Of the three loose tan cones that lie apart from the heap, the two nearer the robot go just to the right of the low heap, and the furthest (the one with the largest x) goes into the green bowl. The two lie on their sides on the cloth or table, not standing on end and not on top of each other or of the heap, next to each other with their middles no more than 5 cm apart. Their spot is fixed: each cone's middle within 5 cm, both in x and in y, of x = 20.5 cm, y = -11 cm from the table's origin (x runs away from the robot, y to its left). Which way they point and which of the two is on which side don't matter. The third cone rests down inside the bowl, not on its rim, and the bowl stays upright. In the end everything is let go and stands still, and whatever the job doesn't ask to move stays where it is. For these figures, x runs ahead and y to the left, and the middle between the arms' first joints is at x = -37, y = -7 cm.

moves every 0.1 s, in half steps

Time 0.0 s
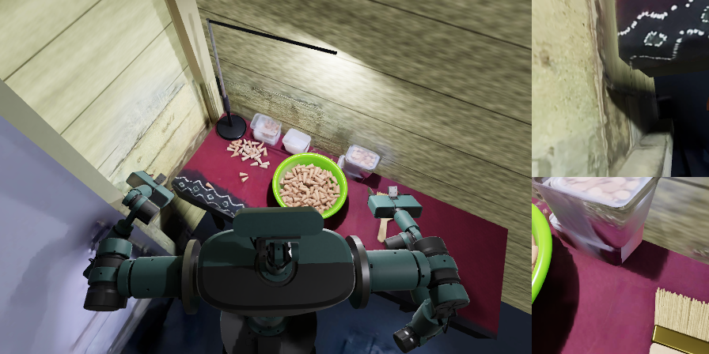C563 R611765374497558581600502502086e627767258 L405779385501582557579534449086e371765297

L509506505500502498500e507502503
L532528514495506497500e521510509
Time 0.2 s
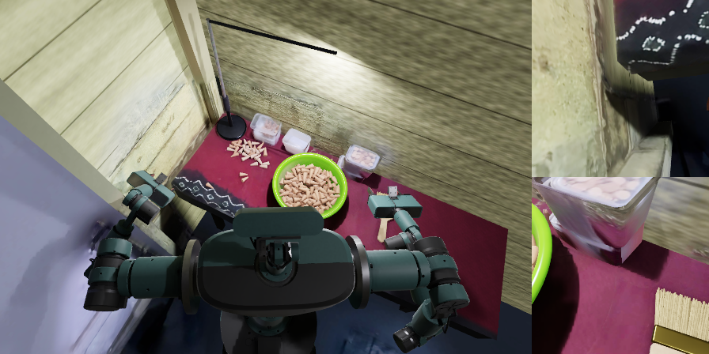C563 R611765374497558581600502502086e627767258 L406780386503582557579533448086e373766297

L568548527491514491500e544518522
L604560538488522484500e565524531
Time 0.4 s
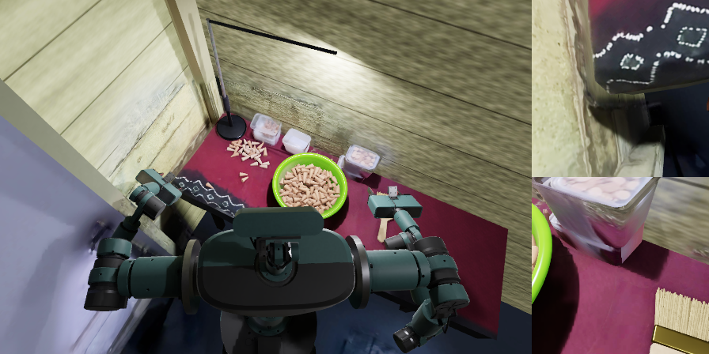C563 R611765374497558581600502502086e627767258 L412783389507583555577530444086e376767299

L638562545489528479500e582524539
L664556545490532475500e593520545
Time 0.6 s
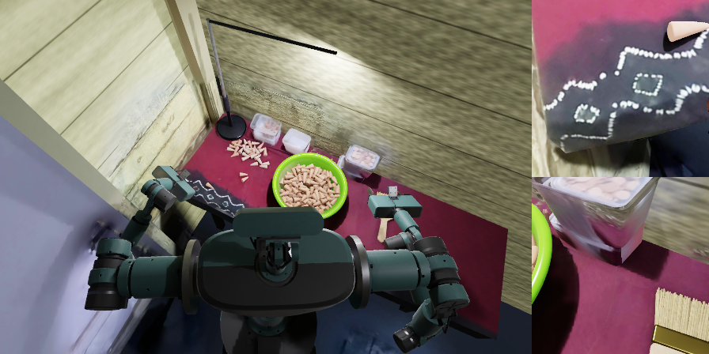C563 R611765374497558581600502502086e627767258 L431791395523584549571520433086e387770304

L680546543492532473500e600514548
L685530538494532473500e600504550
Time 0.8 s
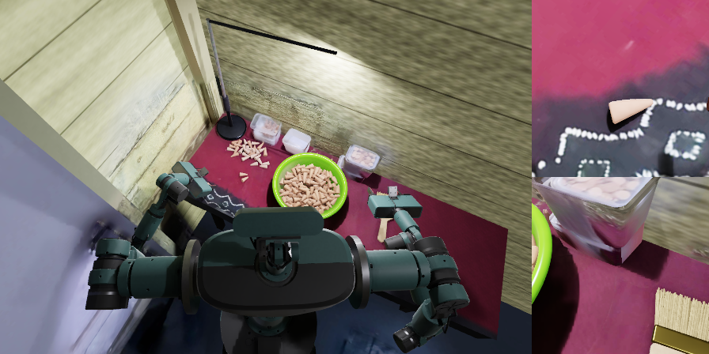C563 R611765374497558581600502502086e627767258 L450795400537582543564511424086e398772309

L680514527494530473500e594496547
L656500518497526476500e581492541
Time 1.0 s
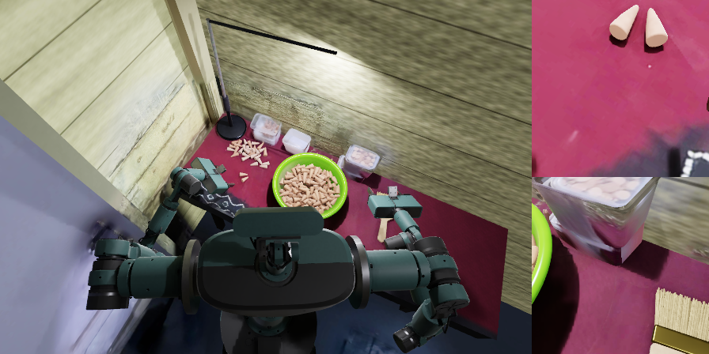C563 R611765374497558581600502502086e627767258 L469796403550578537556504417086e407771314

L621496511497520482500e563490529
L571498504499512490500e537494517
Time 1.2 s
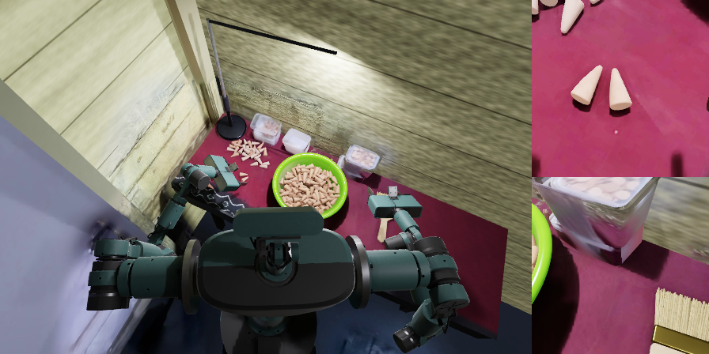C563 R611765374497558581600502502086e627767258 L480794404557575534550501413086e413770317

L526502498e513498504
L501506496
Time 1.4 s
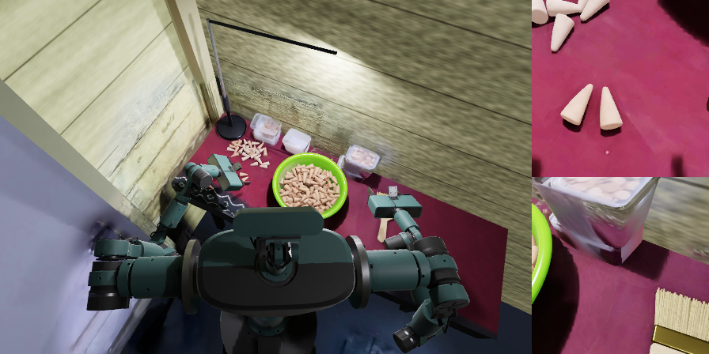C563 R611765374497558581600502502086e627767258 L483794404558574533549501413086e414770318

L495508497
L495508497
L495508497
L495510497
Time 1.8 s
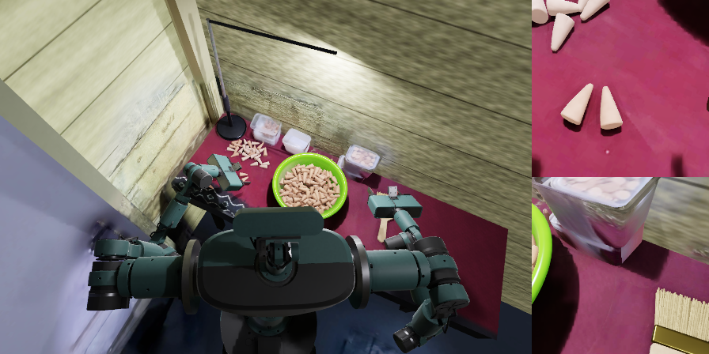C563 R611765374497558581600502502086e627767258 L482794404558574533549501413086e414770318

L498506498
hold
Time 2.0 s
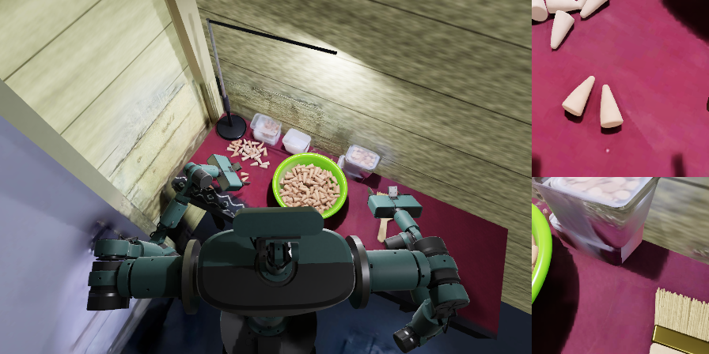C563 R611765374497558581600502502086e627767258 L482794404558575533549501413086e414770318

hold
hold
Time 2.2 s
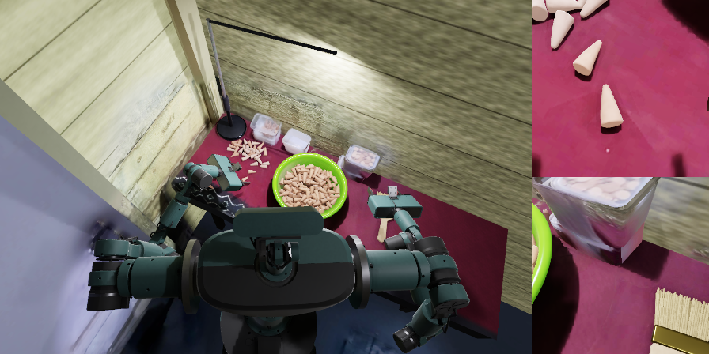C563 R611765374497558581600502502086e627767258 L482794404558575533549501413086e414770318

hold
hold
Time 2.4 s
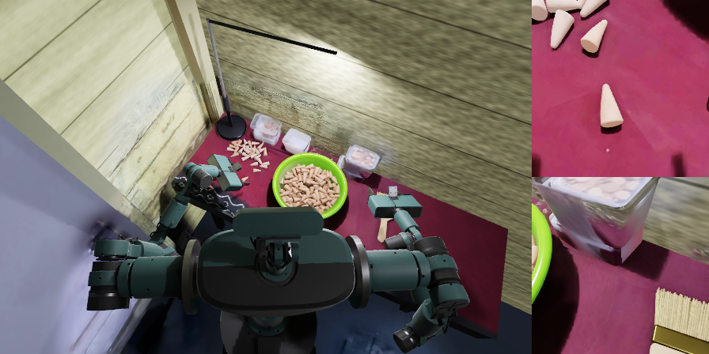C563 R611765374497558581600502502086e627767258 L482795404558575533549501413086e414770318

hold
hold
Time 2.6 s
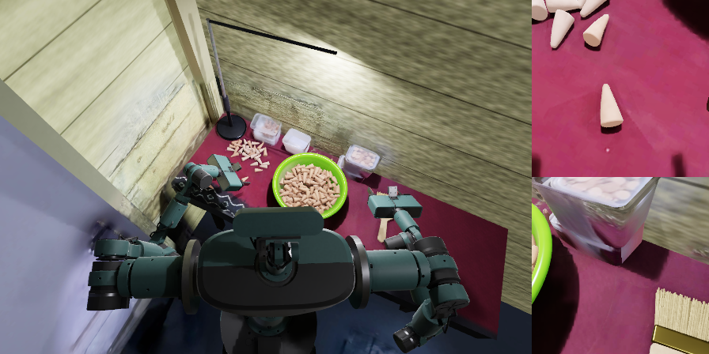C563 R611765374497558581600502502086e627767258 L482795404558575533549501413086e414770318

hold
L500510502500492500460
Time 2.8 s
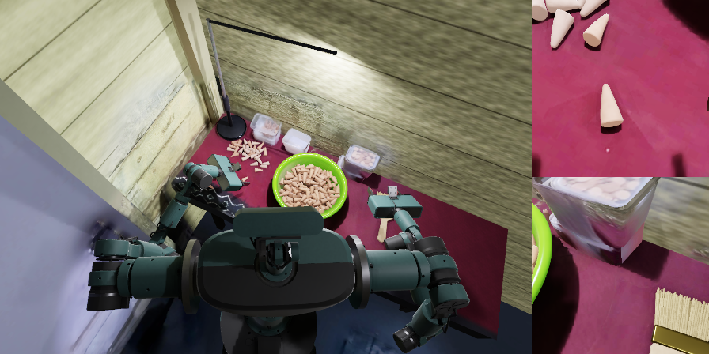C563 R611765374497558581600502502086e627767258 L482795404557575534550501413079e414770317

L498522502500484500460
L498526500498482500470
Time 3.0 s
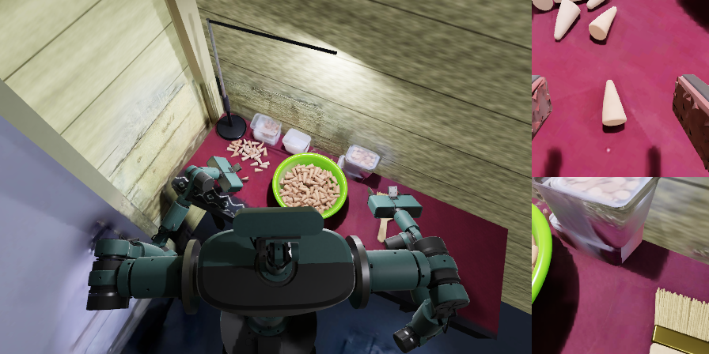C563 R611765374497558581600502502086e627767258 L482797404555575537555501417051e416771315

L500526500498484500488
L500526502500486500494
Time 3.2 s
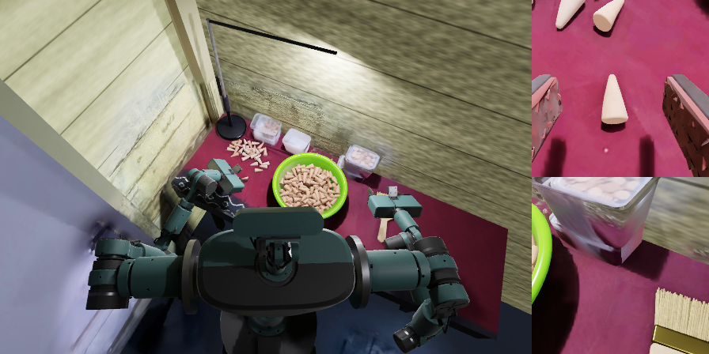C563 R611765374497558581600502502086e627767258 L482800405553575540560500420044e418772312

L500526500500488500500
L500526500500492500500
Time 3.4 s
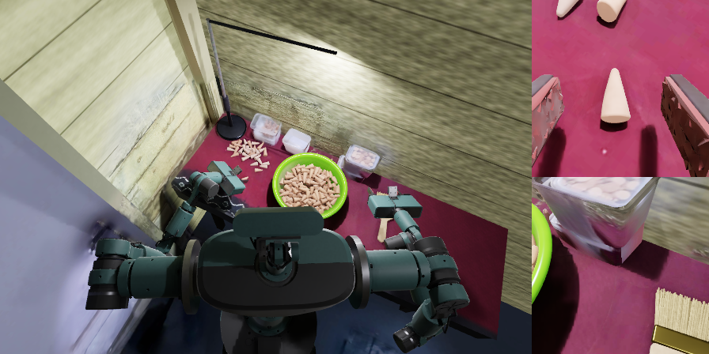C563 R611765374497558581600502502086e627767258 L481803405551575542563500422043e419773310

L500526500500494500500
L500526500
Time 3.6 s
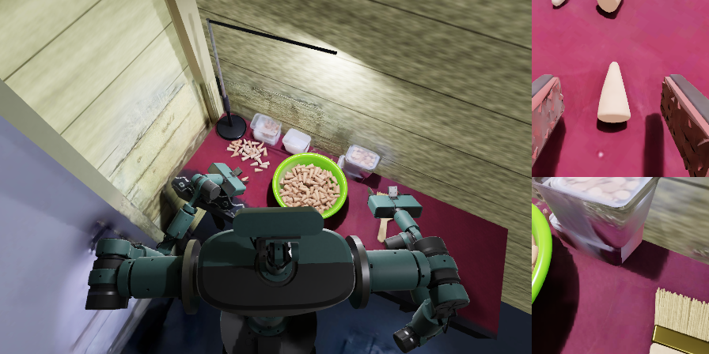C563 R611765374497558581600502502086e627767258 L482805405551575543564500423043e419773308

L500524500
L500518500
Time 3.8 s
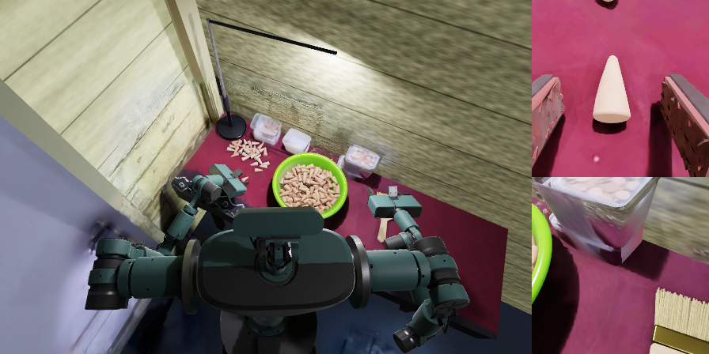C563 R611765374497558581600502502086e627767258 L482807405550575543565500424043e419774308

L500512500
L500506500500500500466
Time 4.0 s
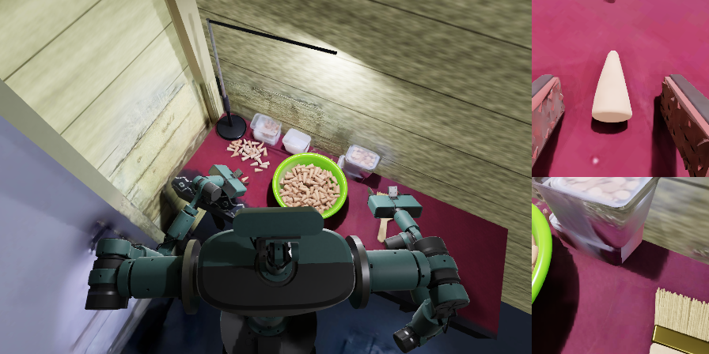C563 R611765374497558581600502502086e627767258 L482808405550575543565500424036e419774308

L500502500500500500466
L500500500500500500480
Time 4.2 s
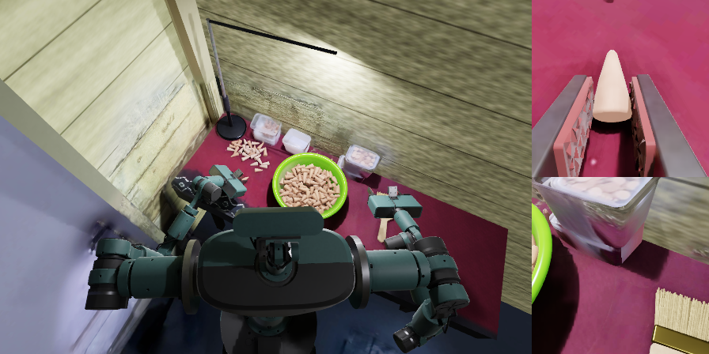C563 R611765374497558581600502502086e627767258 L482808405551575543565500424015e419774308

L500500500500500500494
L500500500500500500494
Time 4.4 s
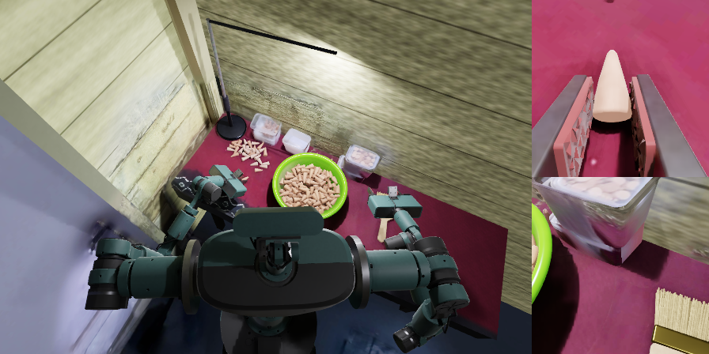C563 R611765374497558581600502502086e627767258 L482808405551575543565500424015e419774308

L500500500500500500494
L500486500
L500472500
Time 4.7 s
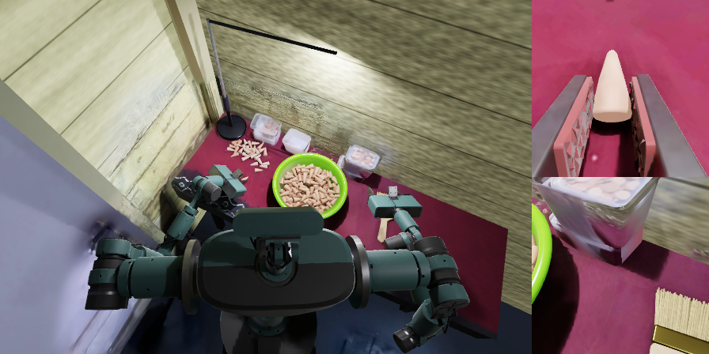C563 R611765374497558581600502502086e627767258 L482808405550575543565500424015e419774308

L507460503
L513454506
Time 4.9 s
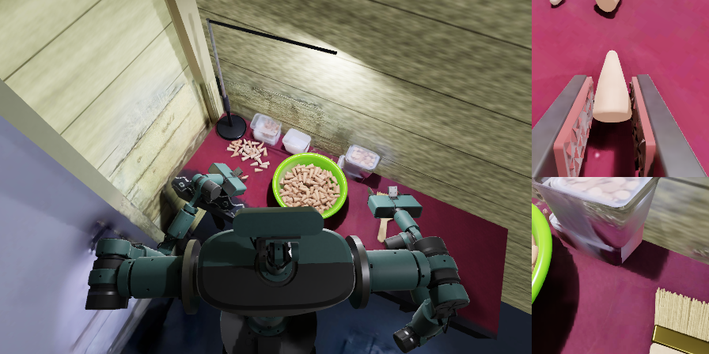C563 R611765374497558581600502502086e627767258 L482803405550575542565500424015e420773309

L518450510
L520450511
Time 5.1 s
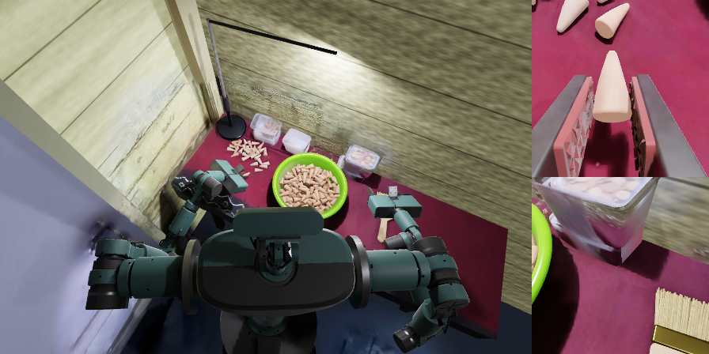C563 R611765374497558581600502502086e627767258 L484798406550575542565500424015e422772312

L513470508
L505490503
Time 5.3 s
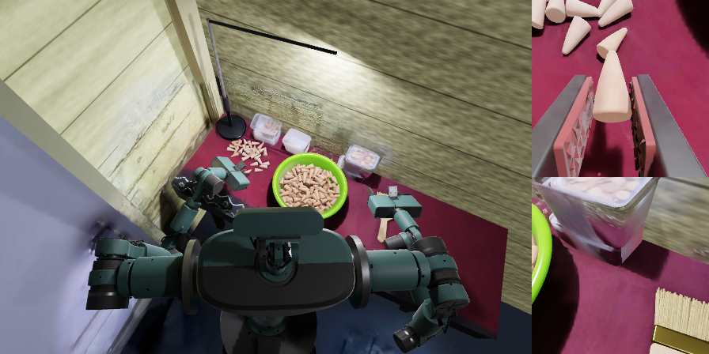C563 R611765374497558581600502502086e627767258 L486795407551575543564500424015e423771313

hold
hold
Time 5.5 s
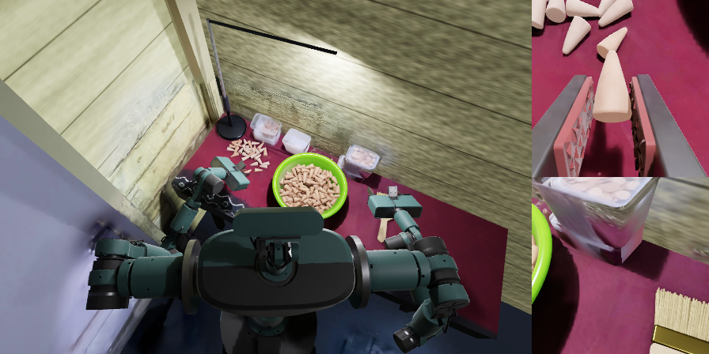C563 R611765374497558581600502502086e627767258 L485795407551575543564500424015e423771313

L506502501500502500490e501498504
L523506509502512500490e503492518
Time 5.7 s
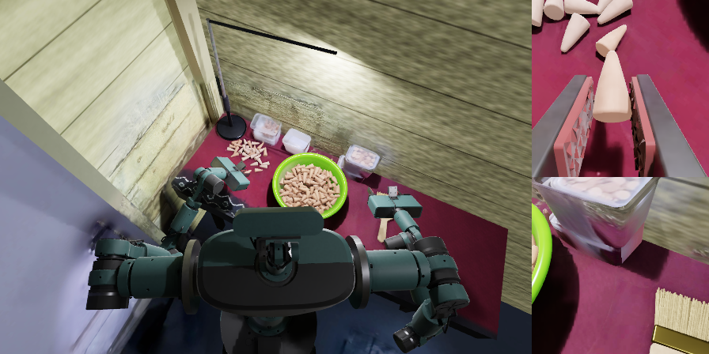C563 R611765374497558581600502502086e627767258 L486796407551575542563500422015e423771314

L543512516502526502490e507482537
L558512524504534501490e510472555
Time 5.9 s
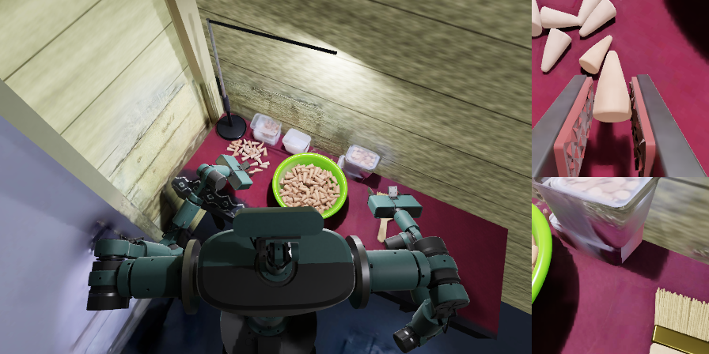C563 R611765374497558581600502502086e627767258 L492798408555575537554502416015e424769319

L567510531506538499490e509464565
L567508533506540497490e512456571
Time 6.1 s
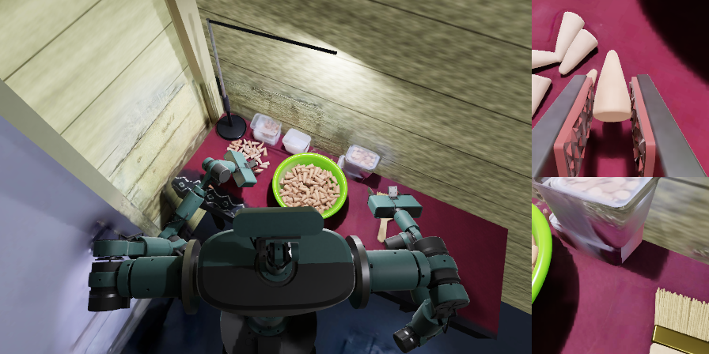C563 R611765374497558581600502502086e627767258 L499800411560575530541504409015e425765325

L564502535507540495490e512448573
L560494536509536491490e512444571
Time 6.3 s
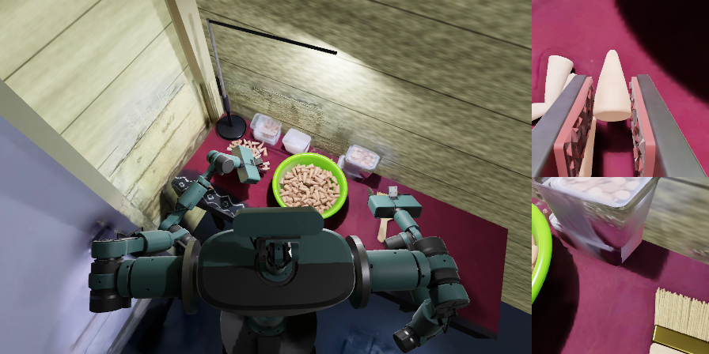C563 R611765374497558581600502502086e627767258 L505801414565573522526506404015e426759333

L549488535507528489490e513444565
L539482535507522491490e512444557
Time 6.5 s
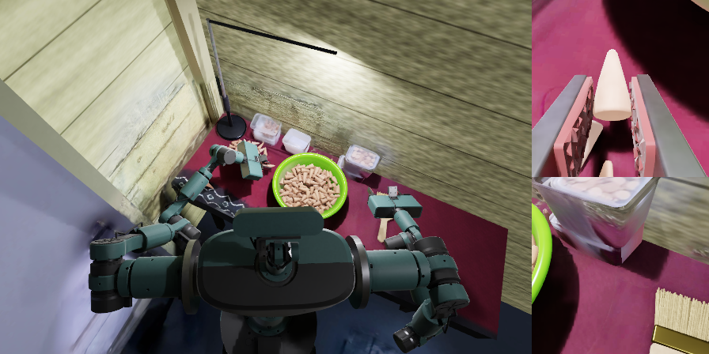C563 R611765374497558581600502502086e627767258 L510800418570570517517508402015e428754339

L531480530507518491490e511450547
L522482525505512493490e507460533
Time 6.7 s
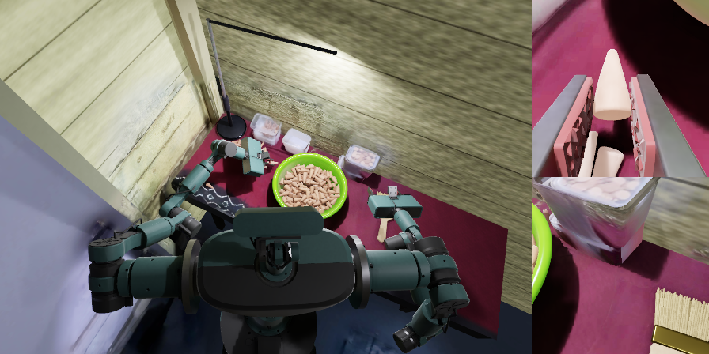C563 R611765374497558581600502502086e627767258 L513798421572567514511509401015e429749344

L512488516503506495490e505476520
L505494507e501492506
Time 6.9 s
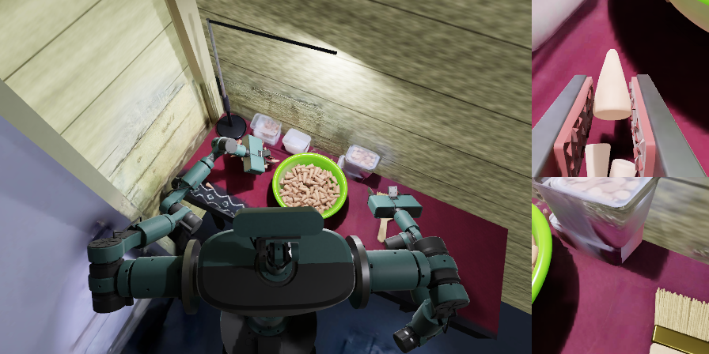C563 R611765374497558581600502502086e627767258 L514797422573566514509510401015e429747345

hold
hold
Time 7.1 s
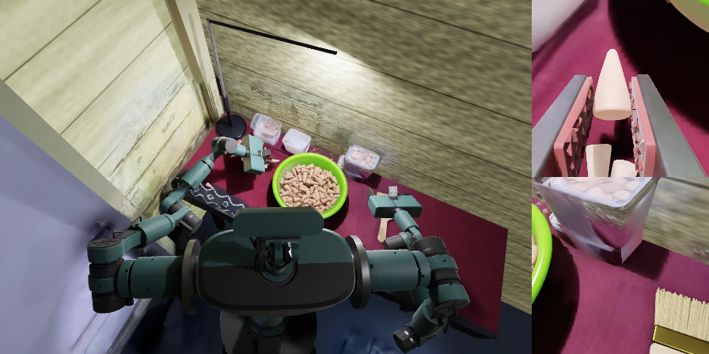C563 R611765374497558581600502502086e627767258 L514797422574566514509510401015e429746346

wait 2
L508504501
L514510500
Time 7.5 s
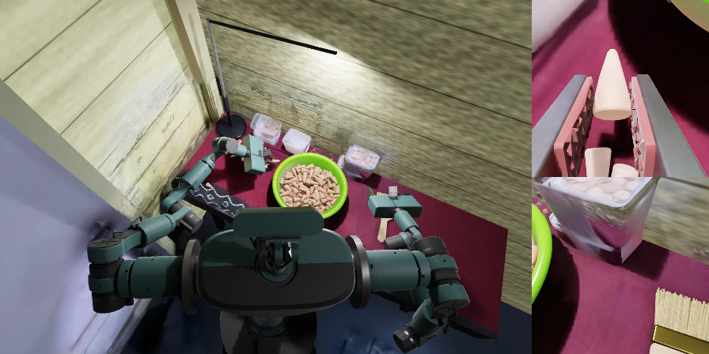C563 R611765374497558581600502502086e627767258 L515798422574566514509510401015e430746346

L516512502
L516514502
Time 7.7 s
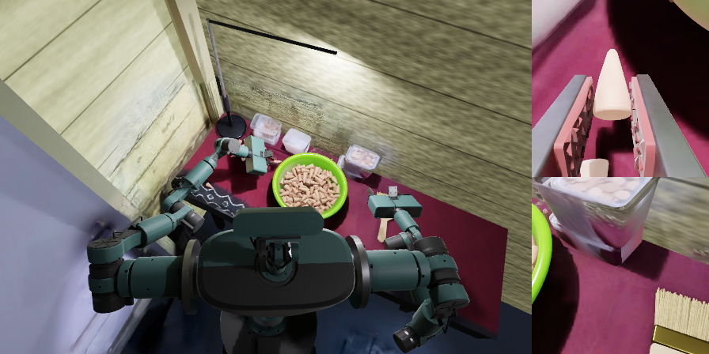C563 R611765374497558581600502502086e627767258 L517800422574566514509510401015e431745346

L514512502
L514514502
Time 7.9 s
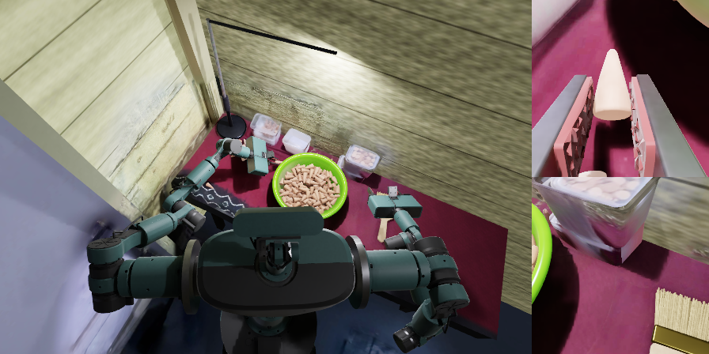C563 R611765374497558581600502502086e627767258 L518801422574566514509510401015e433744347

L512516502
L510516501
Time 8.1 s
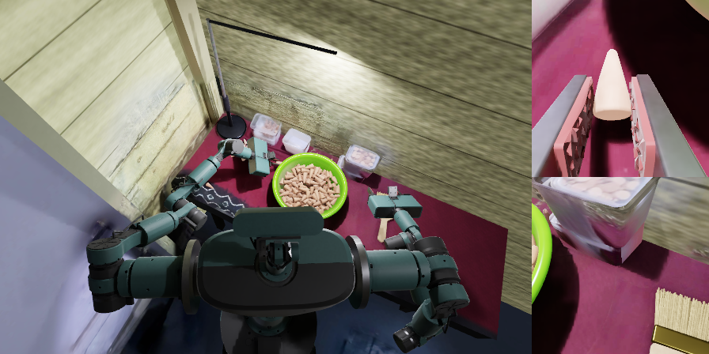C563 R611765374497558581600502502086e627767258 L519803422574566514509510401015e434742347

L506518501
L502520502
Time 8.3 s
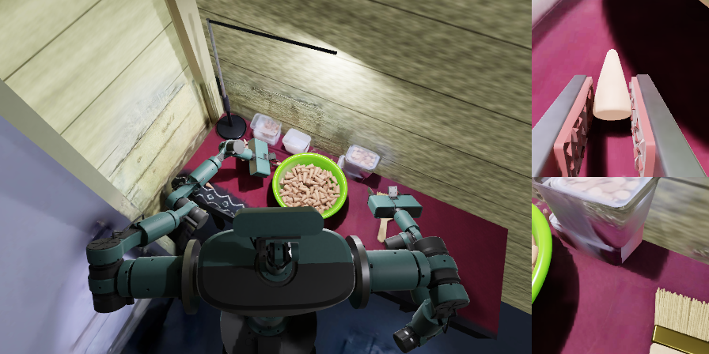C563 R611765374497558581600502502086e627767258 L520806422574566514509511401015e435741348

L500514500e502500500
L500510500e502502498
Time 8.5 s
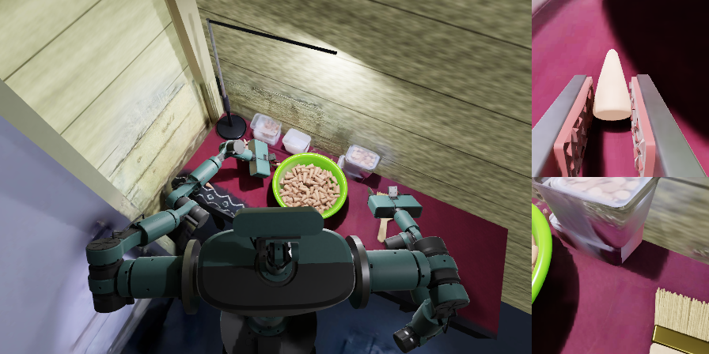C563 R611765374497558581600502502086e627767258 L520807422574566514509510401015e436740348

L500508500
L502504500e500504498
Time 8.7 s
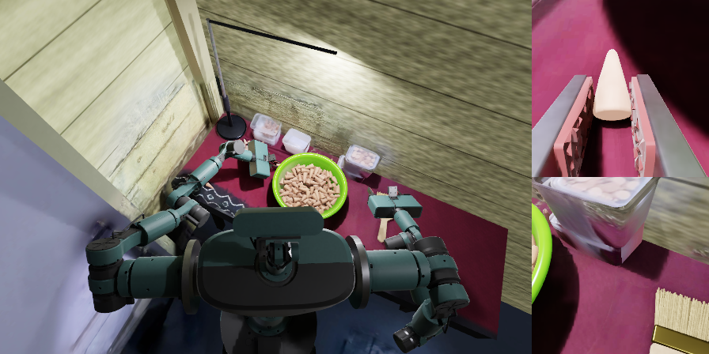C563 R611765374497558581600502502086e627767258 L520808422574566514509510401015e436740349

L502502502502498500514
L500502500500498500513
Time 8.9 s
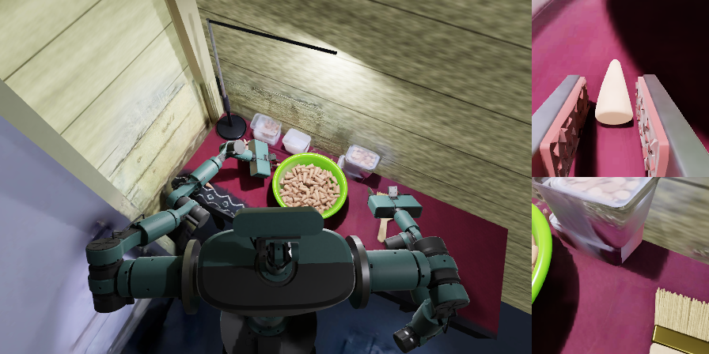C563 R611765374497558581600502502086e627767258 L520807423574566515510511401024e436740348

L498502498500500500506
hold
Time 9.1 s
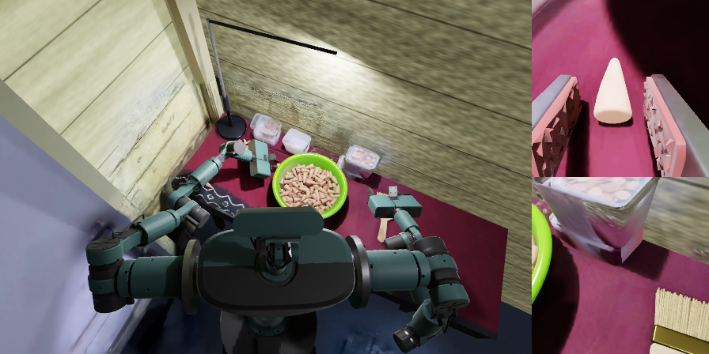C563 R611765374497558581600502502086e627767258 L520807423574566515510511401028e436740348

hold
hold
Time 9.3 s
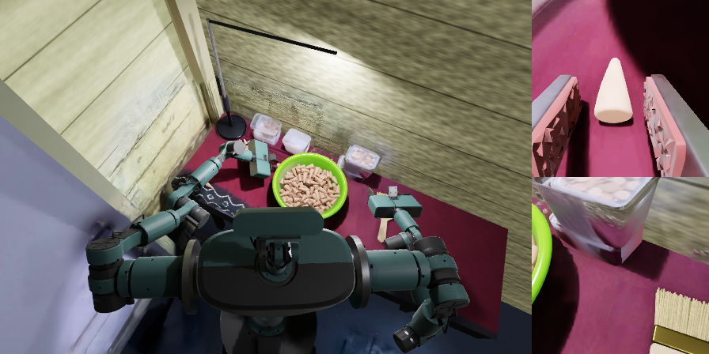C563 R611765374497558581600502502086e627767258 L520807423574566515510511401028e436741348

L500486500
L500472500
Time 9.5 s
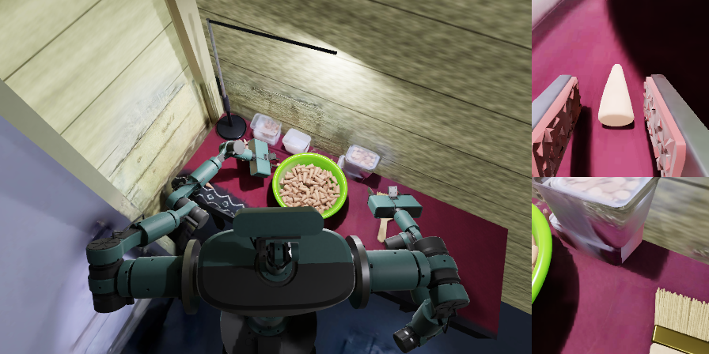C563 R611765374497558581600502502086e627767258 L520805423574565515510511401028e435741348

L490460499
L477452497
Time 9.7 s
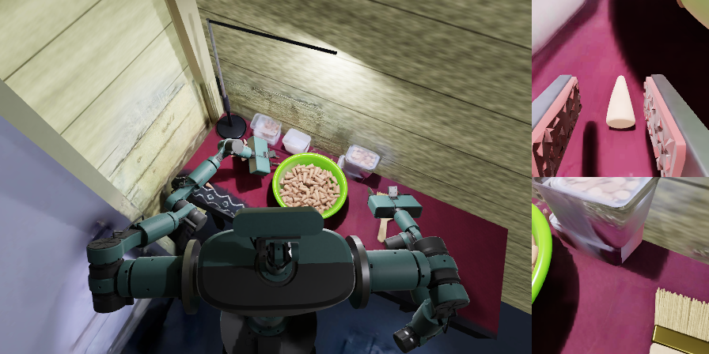C563 R611765374497558581600502502086e627767258 L519800423574565515510511401028e433744347

L467450495500500500515
L461450495500500500515
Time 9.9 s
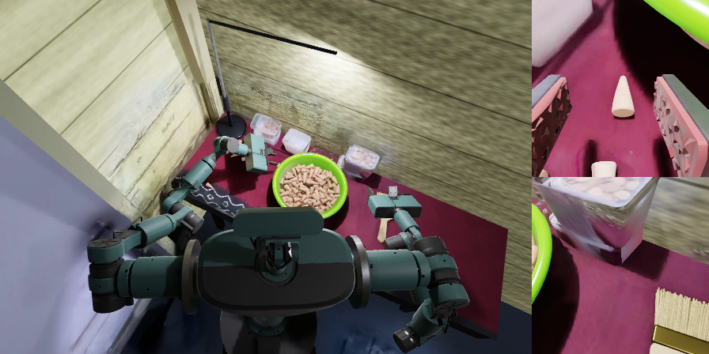C563 R611765374497558581600502502086e627767258 L515794423574565515510511401040e430746345

L475474497500500500505
L492496499
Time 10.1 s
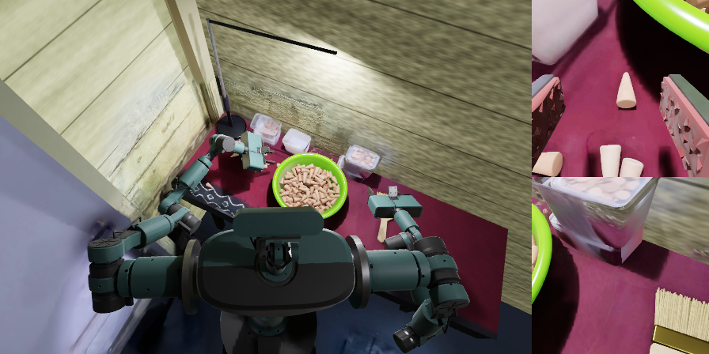C563 R611765374497558581600502502086e627767258 L513792423575565515510512401042e428747345

hold
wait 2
L492502497500502502500e498500500
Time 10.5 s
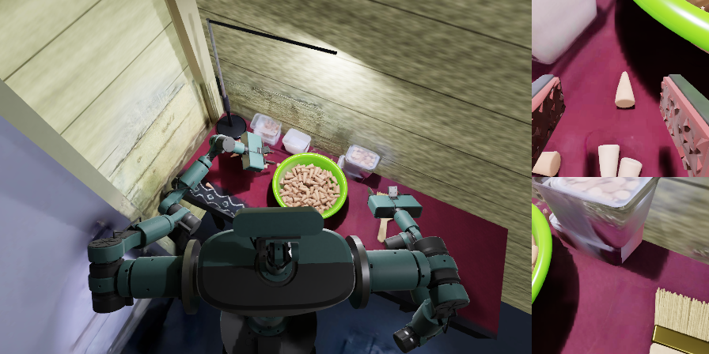C563 R611765374497558581600502502086e627767258 L513792422574565515510511401042e428748345

L469510492501510508500e490500501
L435522485502518516500e478502503
